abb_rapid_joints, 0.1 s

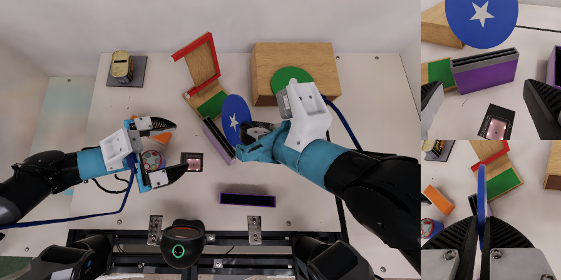R joints 30 64 -53 6 40 18, 277 -105 210, 56 41 -72, 28 -91 -31, 7. L joints -8 81 -30 90 -55 -49, 254 58 139, 30 -87 -40, -95 -32 -1, 89. Camera 142 -26 585, 28 1 -96, 0 -100 -1
T_ROB_R: MoveAbsJ [29.5,63.7,-52.9,6.0,40.3,17.7], vmax, fine, tool0;
T_ROB_R: g_MoveTo 6.8;
T_ROB_L: MoveAbsJ [-7.6,80.5,-29.5,90.2,-55.5,-49.0], vmax, fine, tool0;
T_ROB_L: g_MoveTo 89.3;

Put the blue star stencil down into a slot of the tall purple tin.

T_ROB_R: MoveAbsJ [39.3,67.8,-64.1,-4.7,49.8,11.8], vmax, fine, tool0;
T_ROB_R: g_MoveTo 0.0;
T_ROB_L: MoveAbsJ [-7.6,80.9,-29.7,90.0,-55.4,-48.9], vmax, fine, tool0;
T_ROB_L: g_MoveTo 89.7;
